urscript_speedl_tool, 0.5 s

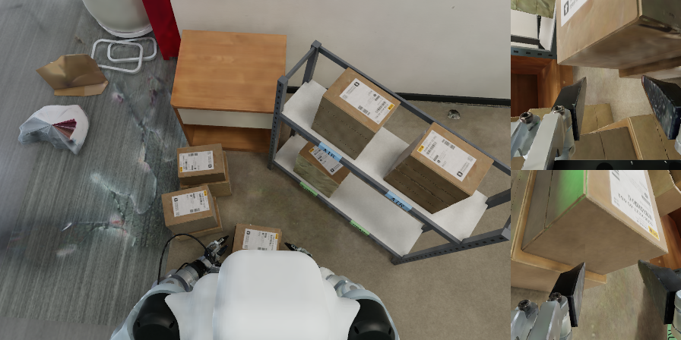R 130 1346 169, -64 47 61, 9 -74 67, 47. L -97 1343 196, 57 51 64, -9 82 -57, 47. Camera 1519, 1 94 34, 100 -1 0

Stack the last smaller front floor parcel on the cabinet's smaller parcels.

speedl(in_tool([0.013, -0.008, 0.050, 0.00, 0.00, 0.00]), a=5) # right
rq_move(136) # right
speedl(in_tool([0.028, 0.012, 0.043, 0.00, 0.00, 0.00]), a=5) # left
rq_move(139) # left
